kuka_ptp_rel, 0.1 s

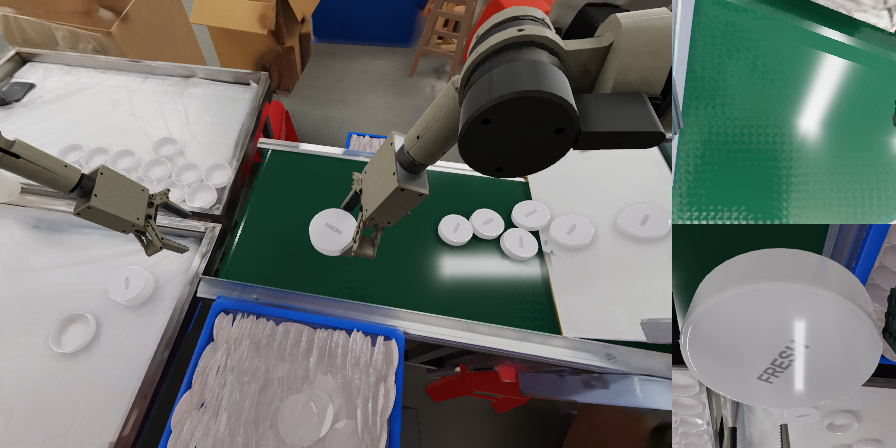R joints 33 100 161 66 109 -53 -17, 527 -16 220, 1 37 -93, -100 3 0, 74. L joints -29 51 10 -71 66 -65 53, 579 305 113, 5 -42 -91, 98 20 -3, 74. Base. Head 0 60. Camera 302 -1 637, 49 0 -87, 0 -100 0

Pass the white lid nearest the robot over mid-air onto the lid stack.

R: GRIP(56.0)
L: PTP_REL {A1 -1.60, A2 5.42, A3 0.01, A4 2.09, A5 -0.62, A6 -0.58, A7 -1.95}
L: GRIP(75.4)
